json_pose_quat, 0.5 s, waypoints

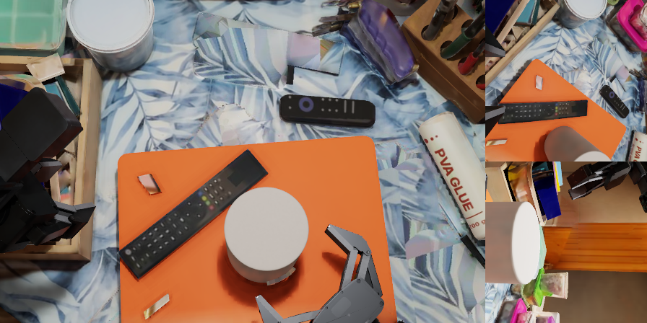R 244 -52 165, 75 66 0, 66 -75 0, 107. L 309 180 250, 26 -34 -90, -80 -60 0, 52. Camera 140 1 998, 25 -1 -97, -5 -100 0
{"right": {"position": [0.244, -0.052, 0.165], "rotation": [0.247, -0.663, -0.249, -0.662], "gripper": 0.107}, "left": {"position": [0.309, 0.180, 0.250], "rotation": [0.099, 0.874, -0.434, 0.195], "gripper": 0.052}}

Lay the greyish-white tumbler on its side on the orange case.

{"right": {"position": [0.278, -0.023, 0.165], "rotation": [0.247, -0.662, -0.249, -0.662]}, "left": {"rotation": [0.099, 0.874, -0.434, 0.196], "gripper": 0.053}}
